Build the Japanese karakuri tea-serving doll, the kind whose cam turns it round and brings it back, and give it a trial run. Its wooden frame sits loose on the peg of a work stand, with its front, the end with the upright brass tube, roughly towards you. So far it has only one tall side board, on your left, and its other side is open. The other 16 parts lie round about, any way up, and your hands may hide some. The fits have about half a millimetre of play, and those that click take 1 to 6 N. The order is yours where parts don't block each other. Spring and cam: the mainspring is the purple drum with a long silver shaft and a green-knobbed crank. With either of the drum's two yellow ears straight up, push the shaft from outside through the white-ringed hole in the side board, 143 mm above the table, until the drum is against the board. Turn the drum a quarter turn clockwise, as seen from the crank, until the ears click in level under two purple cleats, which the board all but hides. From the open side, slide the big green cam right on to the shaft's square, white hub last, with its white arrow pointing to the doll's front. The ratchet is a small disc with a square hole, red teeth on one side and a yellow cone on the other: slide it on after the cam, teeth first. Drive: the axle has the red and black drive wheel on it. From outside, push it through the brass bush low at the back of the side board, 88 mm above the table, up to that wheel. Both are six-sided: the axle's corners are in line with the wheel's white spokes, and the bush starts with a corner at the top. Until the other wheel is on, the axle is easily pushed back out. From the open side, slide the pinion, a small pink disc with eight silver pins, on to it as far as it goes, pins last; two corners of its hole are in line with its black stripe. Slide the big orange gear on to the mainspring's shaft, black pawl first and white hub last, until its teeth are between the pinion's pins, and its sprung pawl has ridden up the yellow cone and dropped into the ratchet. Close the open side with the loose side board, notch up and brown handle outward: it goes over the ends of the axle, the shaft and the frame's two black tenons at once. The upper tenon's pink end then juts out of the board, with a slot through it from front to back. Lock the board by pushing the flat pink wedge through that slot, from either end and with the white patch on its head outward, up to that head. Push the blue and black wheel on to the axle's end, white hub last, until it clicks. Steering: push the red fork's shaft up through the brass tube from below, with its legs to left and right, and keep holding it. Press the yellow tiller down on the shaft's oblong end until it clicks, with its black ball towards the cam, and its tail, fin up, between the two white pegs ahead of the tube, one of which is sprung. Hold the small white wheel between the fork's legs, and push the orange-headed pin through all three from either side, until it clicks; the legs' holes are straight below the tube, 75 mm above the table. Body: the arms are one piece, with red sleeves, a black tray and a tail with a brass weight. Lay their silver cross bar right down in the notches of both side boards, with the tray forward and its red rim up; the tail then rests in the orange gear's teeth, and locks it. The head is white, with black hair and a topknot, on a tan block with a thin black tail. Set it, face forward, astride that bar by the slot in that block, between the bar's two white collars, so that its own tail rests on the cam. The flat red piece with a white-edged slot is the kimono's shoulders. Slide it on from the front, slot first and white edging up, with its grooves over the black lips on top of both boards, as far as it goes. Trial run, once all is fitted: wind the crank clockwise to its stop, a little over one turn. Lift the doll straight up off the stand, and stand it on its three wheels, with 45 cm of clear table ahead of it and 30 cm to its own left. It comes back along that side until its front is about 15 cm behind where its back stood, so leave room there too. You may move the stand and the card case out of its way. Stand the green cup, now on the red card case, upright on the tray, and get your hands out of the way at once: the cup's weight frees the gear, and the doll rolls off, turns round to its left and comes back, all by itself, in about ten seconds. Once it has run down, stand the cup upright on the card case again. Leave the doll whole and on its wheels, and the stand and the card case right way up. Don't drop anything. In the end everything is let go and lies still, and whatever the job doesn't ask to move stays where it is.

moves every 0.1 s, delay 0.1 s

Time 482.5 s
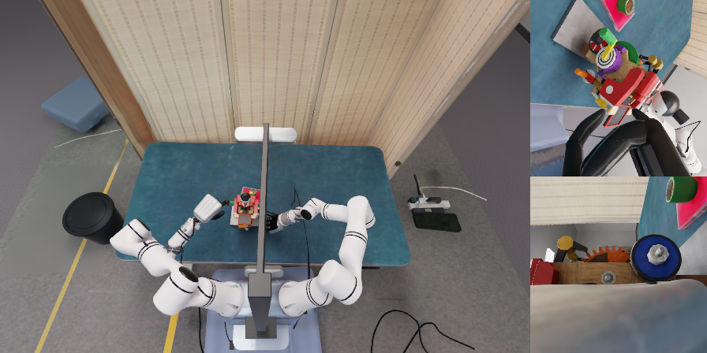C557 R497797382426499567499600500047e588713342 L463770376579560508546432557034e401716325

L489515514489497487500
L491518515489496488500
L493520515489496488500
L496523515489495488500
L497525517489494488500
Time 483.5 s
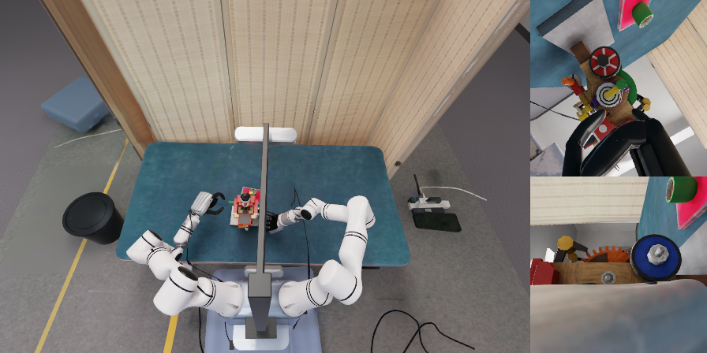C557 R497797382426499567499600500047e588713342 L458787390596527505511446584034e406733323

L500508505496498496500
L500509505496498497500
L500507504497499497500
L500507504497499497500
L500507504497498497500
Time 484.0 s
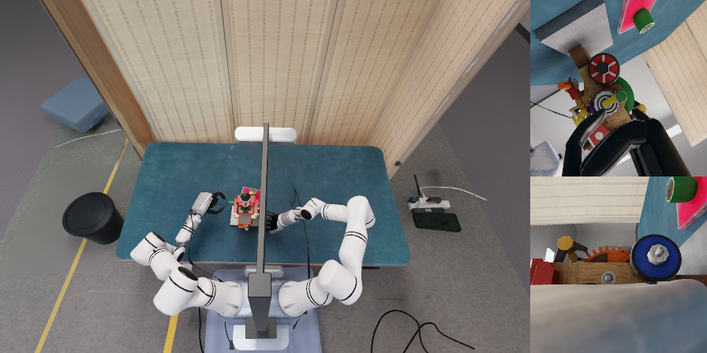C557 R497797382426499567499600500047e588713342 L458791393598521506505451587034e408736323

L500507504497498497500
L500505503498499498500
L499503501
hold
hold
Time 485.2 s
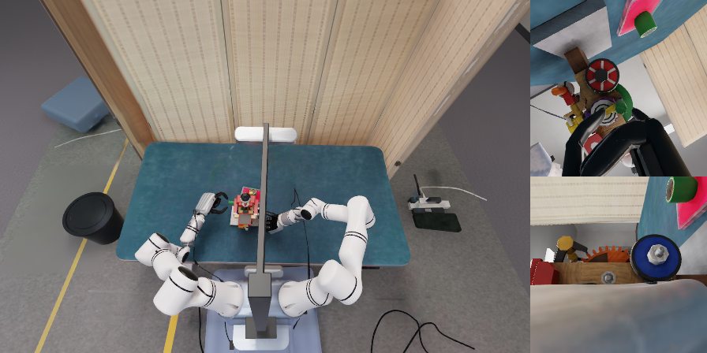C557 R497797382426499567499600500047e588713342 L462793394598519508502454589033e410738323

L510501500
L507500500
L505500500
L505500501
L505500501
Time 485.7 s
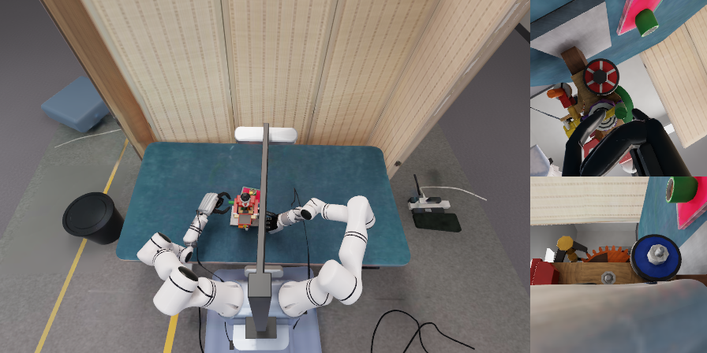C557 R497797382426499567499600500047e588713342 L465794394598519508502454589033e412739324

L504500500
L502500500499501500486
L502499500499501500486
hold
hold
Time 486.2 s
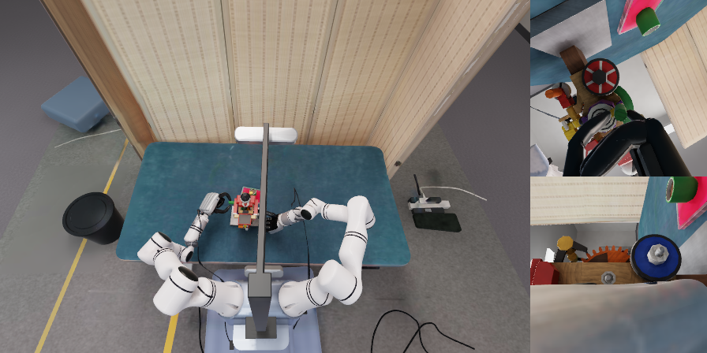C557 R497797382426499567499600500047e588713342 L466794394598518507502454589020e412739324

hold
hold
L501501501500500500482
L502502502500500500482
L502502501500500500490
L502502500500500500490
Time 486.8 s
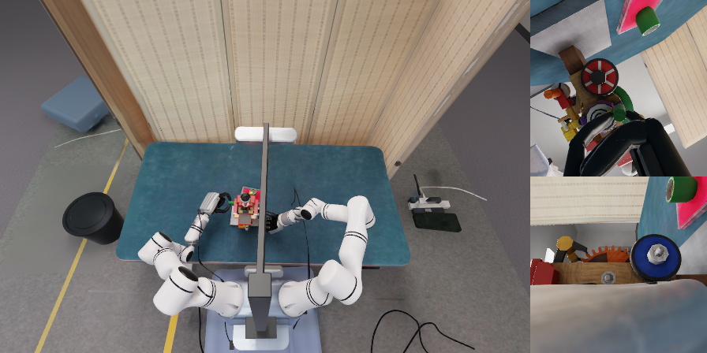C557 R497797382426499567499600500047e588713342 L466794395598518507502454589015e412739324

L502502500500500500490
hold
hold
hold
L500497500
L500493499
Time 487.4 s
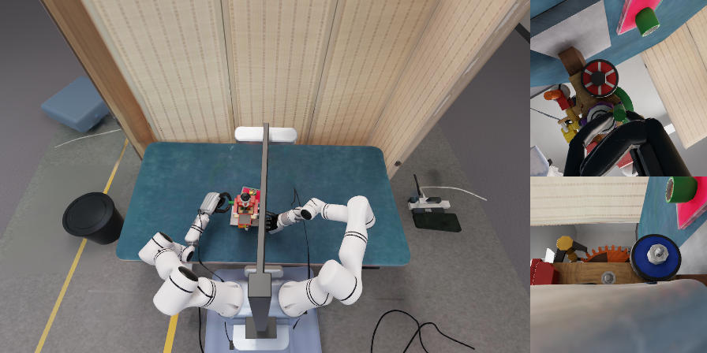C557 R497797382426500567499600500047e588713342 L466794395598519507502454589015e412738324

L500490498
L501490498
L501489497
L501488495
L501489493
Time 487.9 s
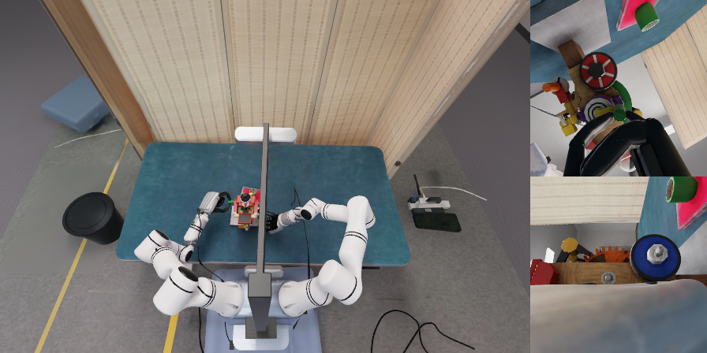C557 R497797382426499567499600500047e588713342 L466791394598519507502454589015e410735325

L501491492
L501493491
L501494490
L501496489
L501498489
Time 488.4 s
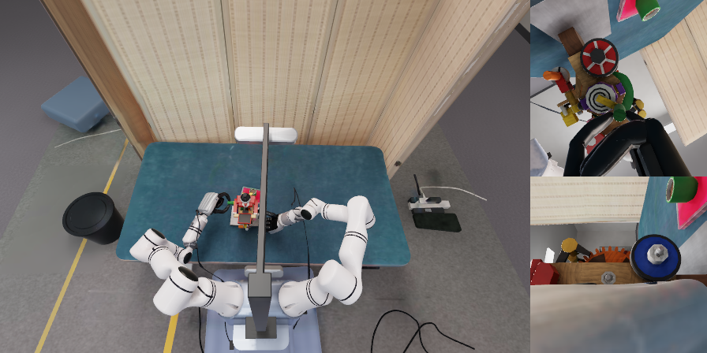C557 R497797382426499567499600500047e588713342 L466787391598519508502454589014e408732325

L501500489
L501501488
L501503487
L501505487
L501507488
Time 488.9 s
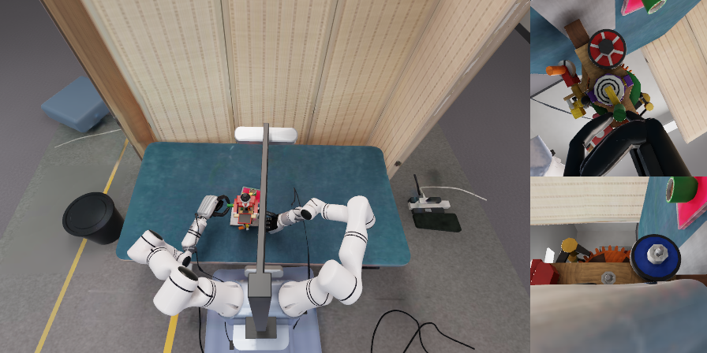C557 R497797382426499567499600500047e588713342 L466786386598518508502453588014e406733323

L501509488
L501511489
L501512489
L501514490
L501516491497500501490
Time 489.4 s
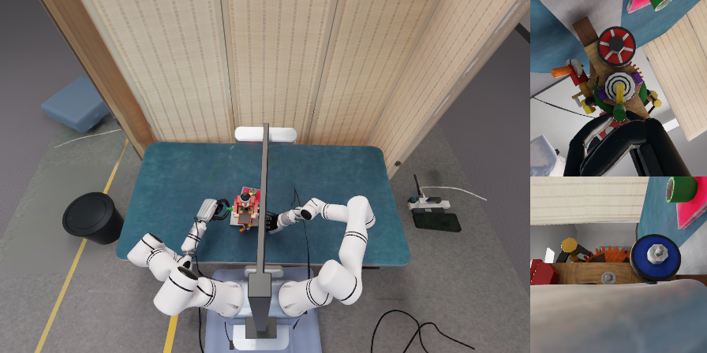C557 R497797382426499567499600500047e588713342 L466787383598517508501452588014e406735321

L501518492497500501490
L501519493497501502490
L501520495497501502490
L501519498497500502490
L501517500
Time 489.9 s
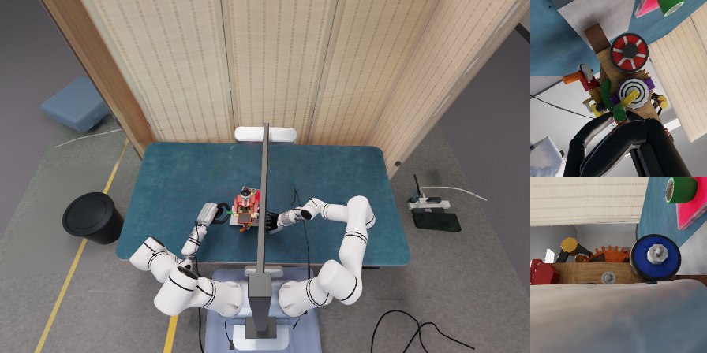C557 R498797382426499567499600500047e588713342 L466792380598518507502453588014e407739319

L501514501
L501512503
L501511504
L501510505
L501510505
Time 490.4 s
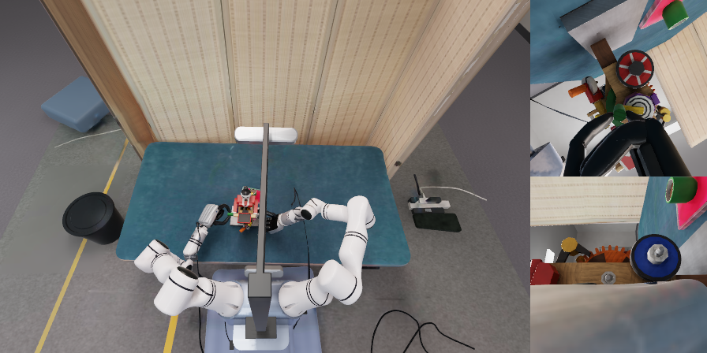C557 R498797382426500567499600500047e588713342 L466798382598519507502454589014e410743318

L501509506
L501508507
L501507508
L501506509
L501505510
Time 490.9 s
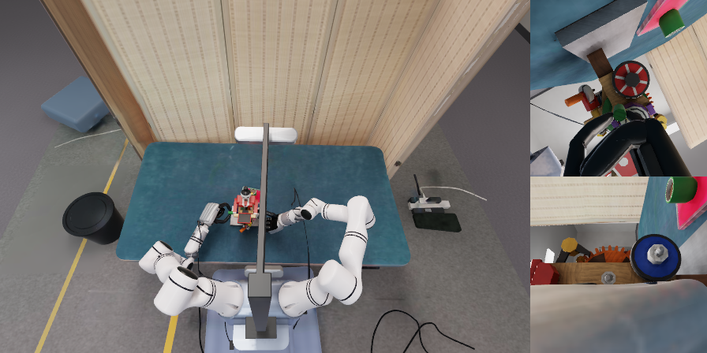C557 R498797382426500567499600500047e588713342 L466800385598518507502454589014e412745318

L501504509
L501502509
L501501509
L501500510
L501499510
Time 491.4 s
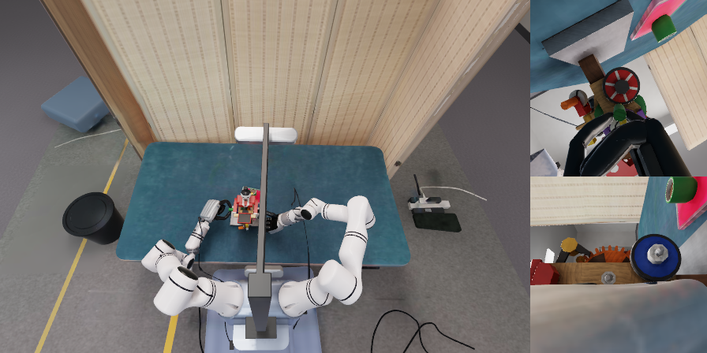C557 R498797382426500567499600500047e588713342 L466800389598519507502454589014e414745320

L501497509
L500497508
L500495507
L500494507
L500492507
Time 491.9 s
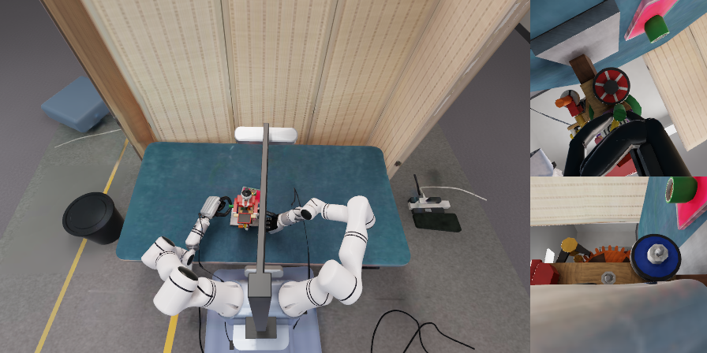C557 R498797382426500567499600500047e588713342 L466799393598519507503454589014e414743322

L500490507
L500488506
L500487504
L500486503
L500485502
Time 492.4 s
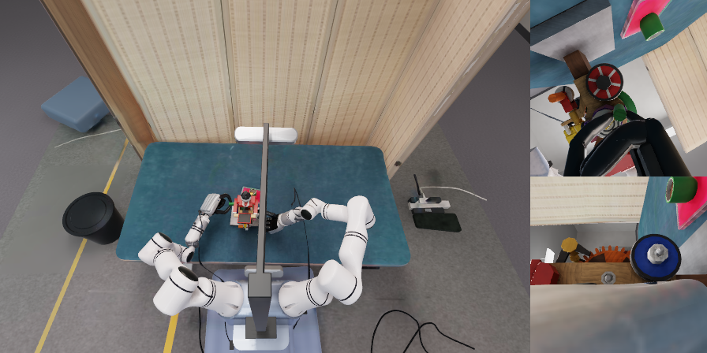C557 R497797382426499567499600500047e588713342 L466795394598520507503456590014e412738324

L500485500
L501485498
L501486497
L501488495
L501489494
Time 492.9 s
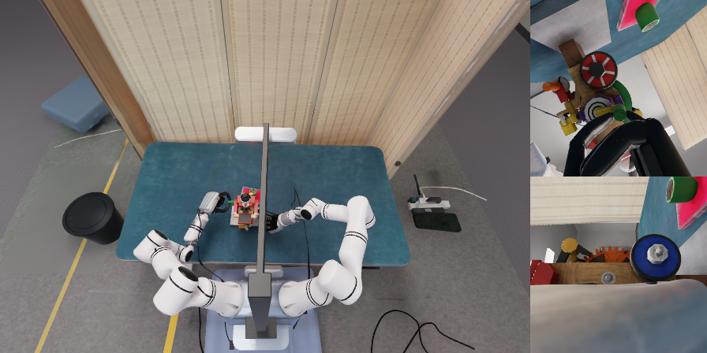C557 R498797382426499567499600500047e588713342 L466790393598520508502455589014e409735325

L501491492
L501494494
L502495497
L502495498
L502495498
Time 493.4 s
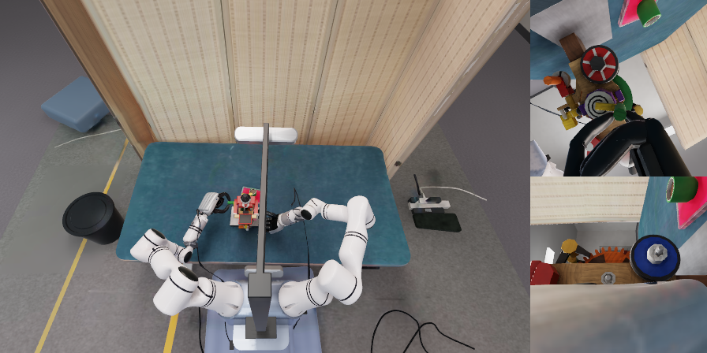C557 R497797382425499567499600500047e588713342 L466789392598520508502455589014e408733325

L502495498
L502495498
L502495498
L502495498
L502498500
L502500502
L502502503
L502503504
L502503505
L502502505
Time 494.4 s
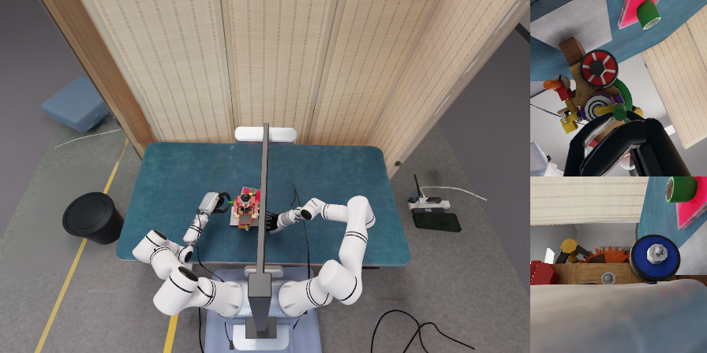C557 R497797382426500567499600500047e588713342 L466790393598519507502455589014e409735325

L501502504500500499540
L501501502500500500540
L501501501500500500525
L501499501500500499507
hold
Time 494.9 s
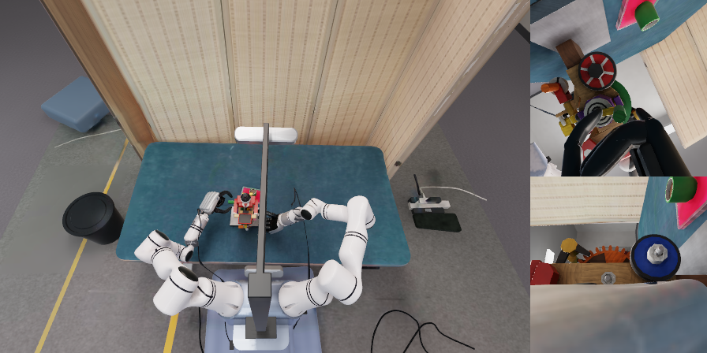C557 R497797382426500567499600500047e588713342 L466791394598519507502455589043e410735324

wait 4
L489498499
L477496498
L467495495500498504500
L467493492501497506500
L467491488500496508500
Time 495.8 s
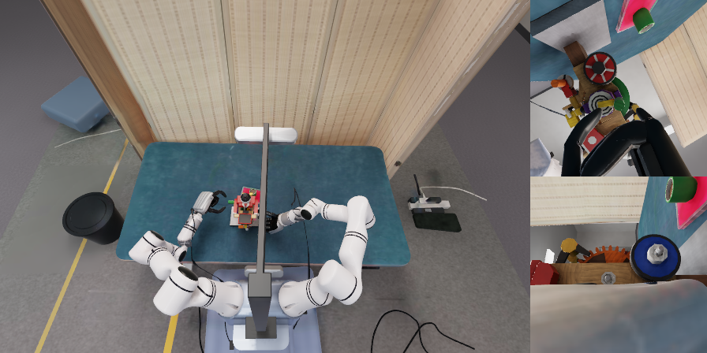C557 R497797382426500567499600500047e588713342 L458789393598521508502454589043e406732323

L466492485500495510500
L476493489500496506500
L477493488499496507500
L472492484499495511500
L471491485500494510500
